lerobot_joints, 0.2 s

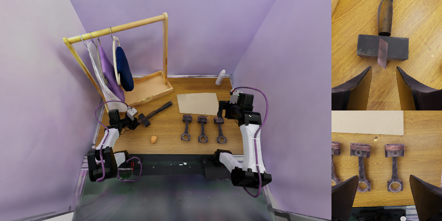R joints -8 57 67 -59 -4 -5, 244 -329 240, 66 -3 -75, -3 -100 1, 85. L joints 9 66 26 -8 47 35, 269 238 82, 56 -65 -50, -73 -68 6, 41. Camera -143 40 976, 49 0 -87, -1 -100 0
{"right_j1.pos": -8.1, "right_j2.pos": 57.4, "right_j3.pos": 67.3, "right_j4.pos": -58.5, "right_j5.pos": -3.5, "right_j6.pos": -4.9, "right_grip.pos": 99, "left_j1.pos": 9.2, "left_j2.pos": 65.7, "left_j3.pos": 26.2, "left_j4.pos": -7.7, "left_j5.pos": 47.4, "left_j6.pos": 35.0, "left_grip.pos": 47}

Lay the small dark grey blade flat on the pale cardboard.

{"right_j1.pos": -9.0, "right_j2.pos": 56.2, "right_j3.pos": 67.5, "right_j4.pos": -56.8, "right_j5.pos": -6.6, "right_j6.pos": -6.9, "right_grip.pos": 100, "left_j1.pos": 10.8, "left_j2.pos": 68.4, "left_j3.pos": 24.3, "left_j4.pos": -0.9, "left_j5.pos": 53.8, "left_j6.pos": 38.7, "left_grip.pos": 47}
